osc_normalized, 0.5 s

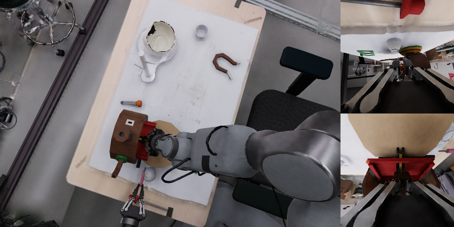R 491 -196 110, 47 22 -86, -42 91 0, 5. L 393 -58 73, 38 -79 -48, 91 42 3, 9. Camera 399 -233 1037, 8 -11 -99, -78 -62 1

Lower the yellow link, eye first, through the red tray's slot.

[0.000, 0.000, -0.043, -0.011, 0.015, -0.001, 1.00, 0.000, 0.000, 0.000, 0.000, 0.000, 0.000, 1.00]
